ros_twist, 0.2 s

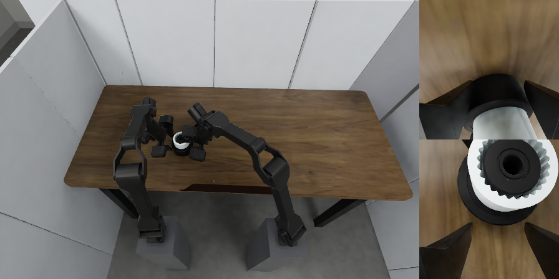R 345 116 37, 15 41 -90, 99 -10 12, 59. L 357 219 31, 11 -35 -93, 98 -10 15, 58. Camera -181 25 865, 56 3 -83, 2 -100 -2

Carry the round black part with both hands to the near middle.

right_twist: {linear: {x: 0.001, y: 0.007, z: -0.011}, angular: {x: -0.06, y: -0.04, z: 0.01}}
right_gripper: {position: 0.060}
left_twist: {linear: {x: -0.001, y: -0.004, z: -0.005}, angular: {x: 0.00, y: -0.03, z: -0.01}}
left_gripper: {position: 0.058}
